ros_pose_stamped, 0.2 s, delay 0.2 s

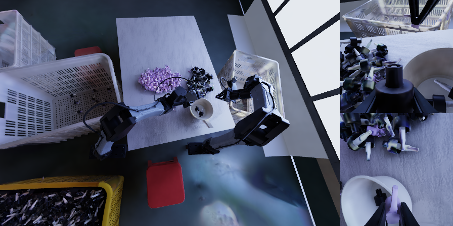R 328 -405 135, 28 43 -86, -12 -87 -48, 15. L 320 -238 142, 34 -88 -34, -94 -30 -19, 29. Camera 31 -11 745, 29 -10 -95, -3 -100 9
right_pose: {position: {x: 0.3276, y: -0.4054, z: 0.1347}, orientation: {x: -0.959, y: 0.093, z: -0.123, w: 0.238}}
right_gripper: {position: 0.0149}
left_pose: {position: {x: 0.3201, y: -0.2379, z: 0.1424}, orientation: {x: 0.626, y: -0.525, z: 0.506, w: 0.276}}
left_gripper: {position: 0.0291}

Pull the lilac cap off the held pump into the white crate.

right_pose: {position: {x: 0.3403, y: -0.4792, z: 0.1197}, orientation: {x: -0.966, y: 0.148, z: -0.153, w: 0.147}}
right_gripper: {position: 0.0000}
left_pose: {position: {x: 0.3159, y: -0.2633, z: 0.1410}, orientation: {x: 0.697, y: -0.444, z: 0.382, w: 0.415}}
left_gripper: {position: 0.0000}
